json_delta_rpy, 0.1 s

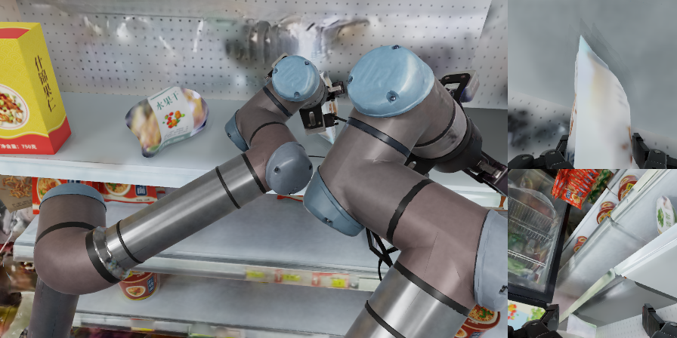R 343 -408 492, 56 -53 -64, 69 73 0, 88. L 672 -103 400, 84 0 -54, -20 93 -31, 67. Camera -250 -248 877, 76 25 -59, 31 -95 0

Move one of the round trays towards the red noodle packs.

{"left": {"position": {"x": 0.0, "y": -0.3, "z": 0.3}, "rotation": {"roll": -0.2, "pitch": 0.0, "yaw": -0.1}, "grip": 0.31}}
